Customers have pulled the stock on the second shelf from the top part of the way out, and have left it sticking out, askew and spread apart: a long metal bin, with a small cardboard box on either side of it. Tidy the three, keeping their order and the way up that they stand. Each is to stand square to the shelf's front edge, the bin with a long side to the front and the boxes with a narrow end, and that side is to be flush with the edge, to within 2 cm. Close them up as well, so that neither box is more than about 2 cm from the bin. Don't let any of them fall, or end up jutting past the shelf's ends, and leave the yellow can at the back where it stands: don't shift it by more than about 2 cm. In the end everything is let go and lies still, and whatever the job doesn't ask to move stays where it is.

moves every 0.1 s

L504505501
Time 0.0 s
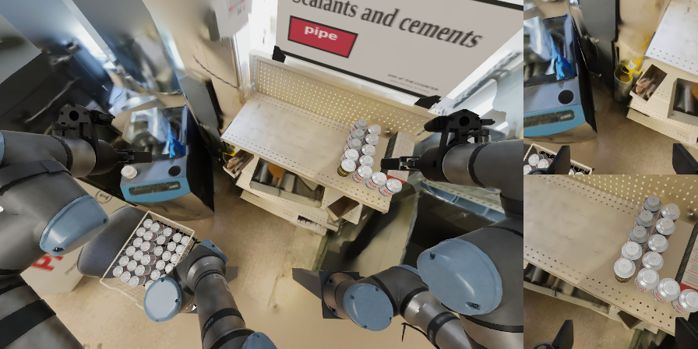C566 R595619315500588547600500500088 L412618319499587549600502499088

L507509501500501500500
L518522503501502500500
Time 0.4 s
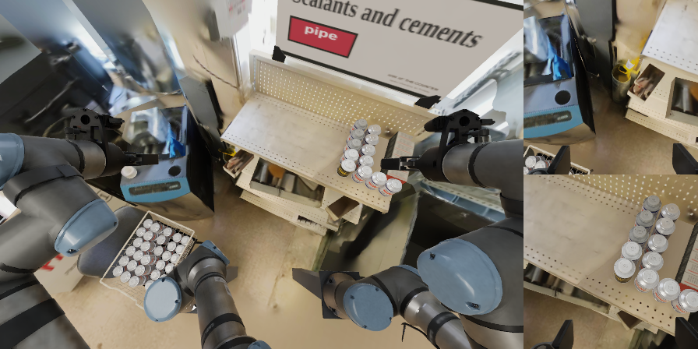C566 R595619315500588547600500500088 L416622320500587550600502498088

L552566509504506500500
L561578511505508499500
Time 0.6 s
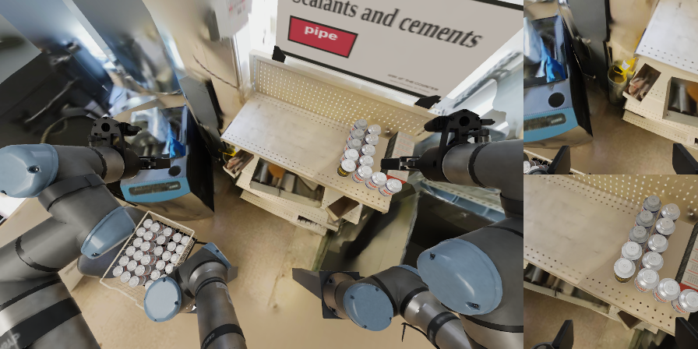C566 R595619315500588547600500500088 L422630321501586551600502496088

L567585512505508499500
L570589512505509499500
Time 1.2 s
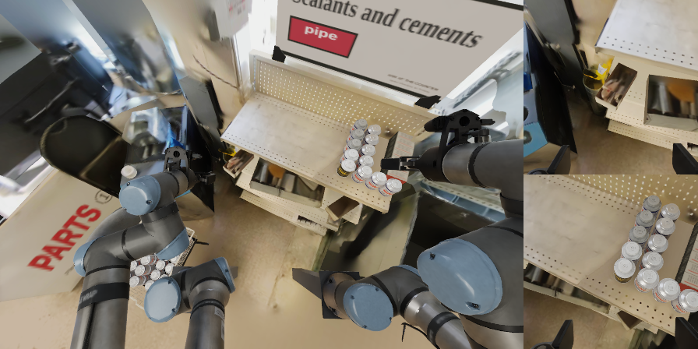C566 R595619315500588547600500500088 L446662327508583556599501485088

L574593510505509499500
L573594508505509498500
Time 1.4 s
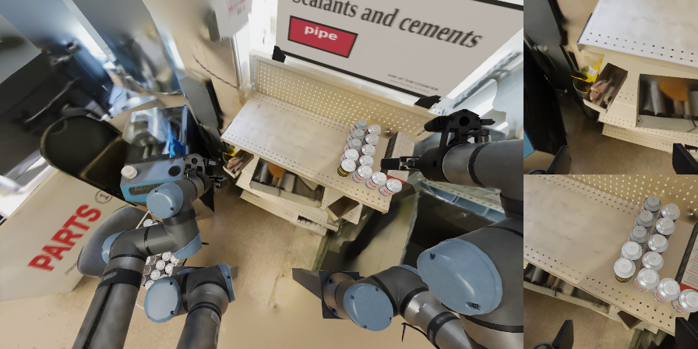C566 R595619315500588547600500500088 L455673329510581557598501481088

L572595507505509498500
L570595505504508498500
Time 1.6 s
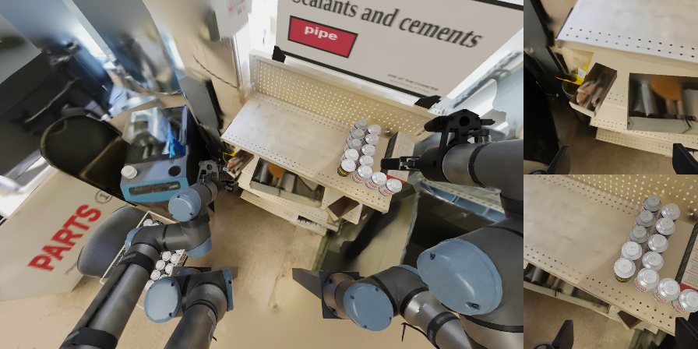C566 R595619315500588547600500500088 L464684330513580558597501477088

L569596503504508498500
L567597501504508498500
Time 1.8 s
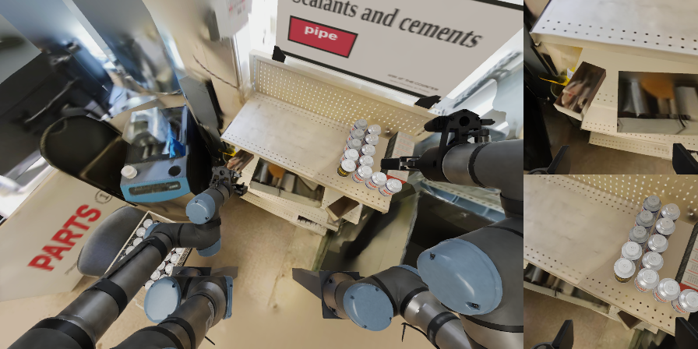C566 R595619315500588547600500500088 L472696331515579559597501474088

L565598500504508498500
L563600498505508498500
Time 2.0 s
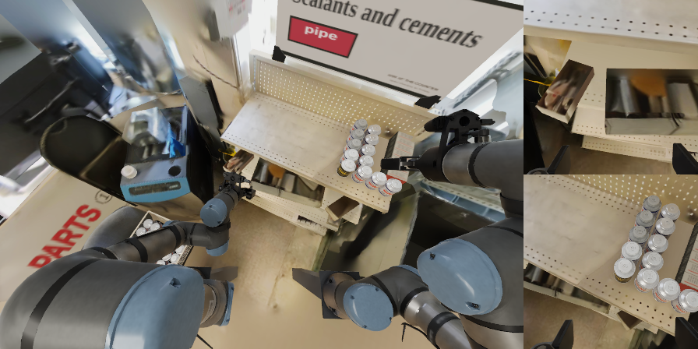C566 R595619315500588547600500500088 L480707332518578560596500471088

L561601496505507498500
L559602495505507498500
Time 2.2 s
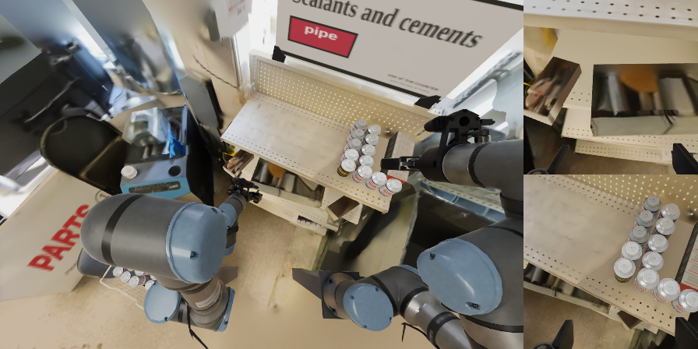C566 R595619315500588547600500500088 L487719332521577561595500468088

L557603493504507498500
L554604490504507498500
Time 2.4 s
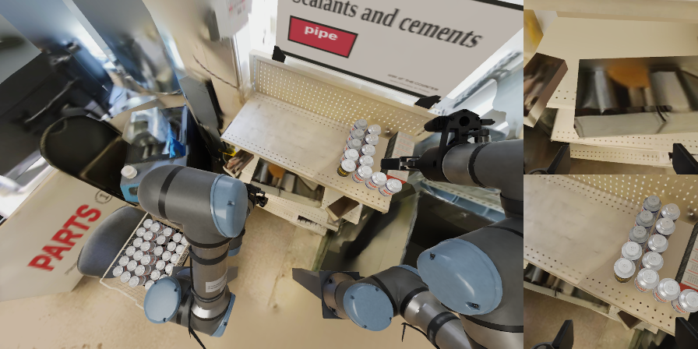C566 R595619315500588547600500500088 L494731332523575562594500465088

L552604489504507498500
L549604487504506498500
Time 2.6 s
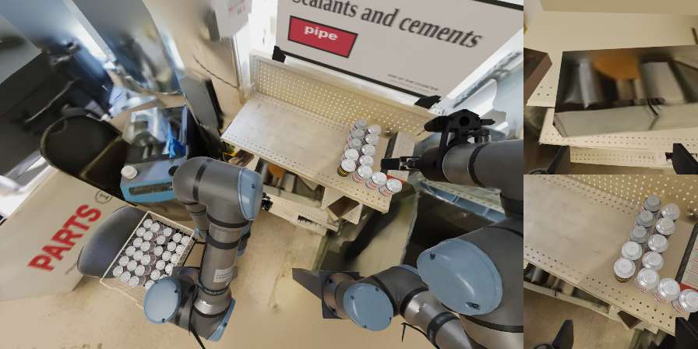C566 R595619315500588547600500500088 L501744331525574562593500462088

L547604485504506498500
L541595485503505498500
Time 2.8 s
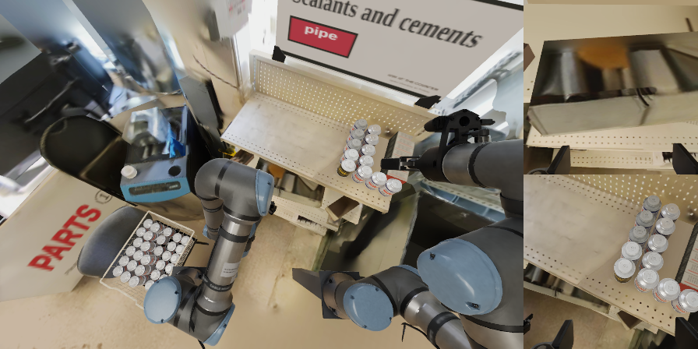C566 R595619315500588547600500500088 L506756329527573563592500460088

L536586485503504499500
L527568488502503499500
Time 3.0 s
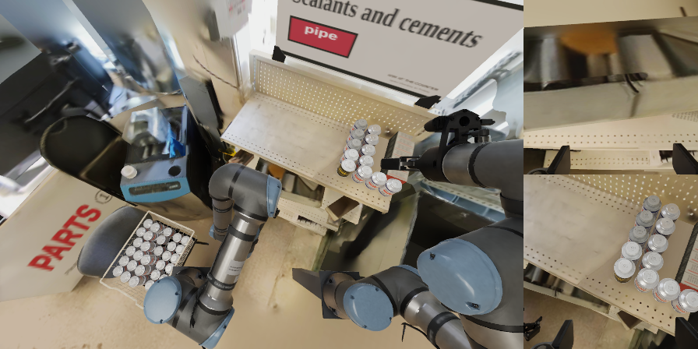C566 R595619315500588547600500500088 L511767328529572563591500458088

L520552490502502499500
L513533493
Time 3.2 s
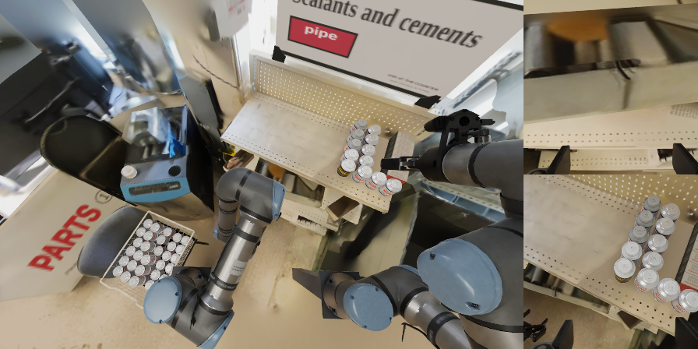C566 R595619315500588547600500500088 L514773326530571563590500457088

L507520496
L504510498
